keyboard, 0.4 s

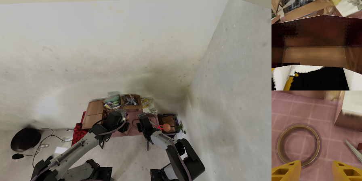R 34 823 401, -18 72 67, 96 -1 27, 39. L -105 713 365, 30 71 64, 91 0 -42, 66. Camera 879, -1 74 67, 100 2 0

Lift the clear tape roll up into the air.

R> a10 f18 w37 i2 j1 x1 L> a22 r21 w16 i1 e16 x11
